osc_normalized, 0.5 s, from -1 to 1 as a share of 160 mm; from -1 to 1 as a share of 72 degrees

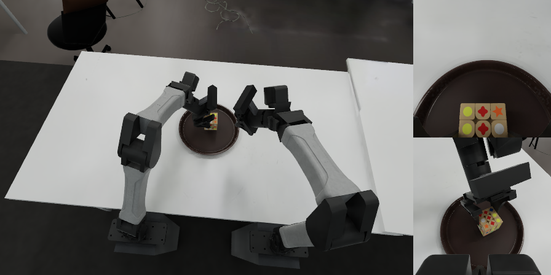R 370 -77 178, 38 68 -63, 90 -42 9, 0. L 453 36 60, 6 -72 -70, -100 -5 -4, 52. Camera -22 20 820, 46 2 -89, 8 -100 2

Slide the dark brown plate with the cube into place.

[-0.010, -0.091, -0.138, -0.065, 0.111, -0.245, 1.00, -0.001, 0.000, -0.056, -0.001, 0.002, 0.002, 0.67]
